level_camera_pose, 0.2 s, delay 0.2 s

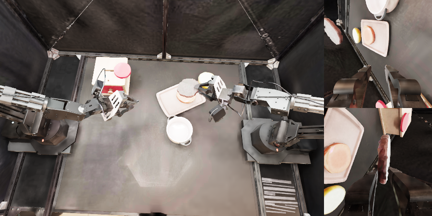R 154 677 350, -75 54 38, -50 -84 21, 15. L -103 715 300, 66 61 44, -55 79 -27, 25. Camera 871, 2 93 37, 100 -2 0
R538669338425554538450416521015 L474679325566561544445579473025

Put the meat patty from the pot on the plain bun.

R541679348425544549461410522008 L474679325566561544445579473024
